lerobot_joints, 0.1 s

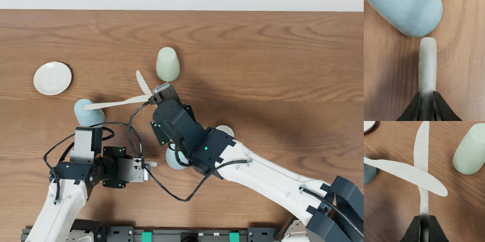R joints 53 93 62 -11 16 15, 313 77 167, 65 40 -65, 50 -86 -2, 10. L joints -5 62 26 -35 31 85, 198 152 69, 26 -52 -81, -95 0 -30, 13. Camera 28 35 899, 34 -1 -94, 0 -100 1
{"right_j1.pos": 52.5, "right_j2.pos": 92.7, "right_j3.pos": 61.8, "right_j4.pos": -10.6, "right_j5.pos": 15.6, "right_j6.pos": 15.5, "right_grip.pos": 11, "left_j1.pos": -5.2, "left_j2.pos": 61.7, "left_j3.pos": 26.3, "left_j4.pos": -34.8, "left_j5.pos": 30.5, "left_j6.pos": 85.5, "left_grip.pos": 14}

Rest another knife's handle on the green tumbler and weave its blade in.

{"right_j1.pos": 52.5, "right_j2.pos": 92.7, "right_j3.pos": 61.8, "right_j4.pos": -10.6, "right_j5.pos": 15.6, "right_j6.pos": 15.5, "right_grip.pos": 0, "left_j1.pos": -4.3, "left_j2.pos": 61.7, "left_j3.pos": 27.5, "left_j4.pos": -35.8, "left_j5.pos": 30.6, "left_j6.pos": 85.5, "left_grip.pos": 0}
